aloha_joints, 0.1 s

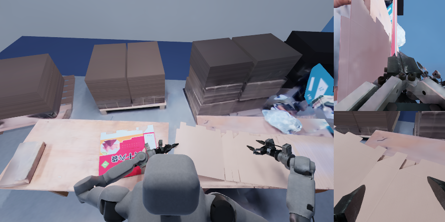R joints -119 24 99 85 45 -24 -64, 421 -575 212, 70 39 -59, 49 -87 1, 88. L joints 38 -44 27 -111 -125 7 -1, 440 -70 111, 49 -86 -13, -1 -16 99, 2. Camera -88 15 1165, 63 1 -78, 4 -100 2
[0.670, -0.762, 0.477, -1.943, -2.180, 0.115, -0.016, 0.02, -2.074, 0.410, 1.727, 1.478, 0.786, -0.422, -1.110, 1.00]

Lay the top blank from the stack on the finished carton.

[0.680, -0.669, 0.440, -1.984, -2.228, 0.144, 0.012, 0.00, -2.072, 0.409, 1.720, 1.490, 0.796, -0.418, -1.109, 1.00]
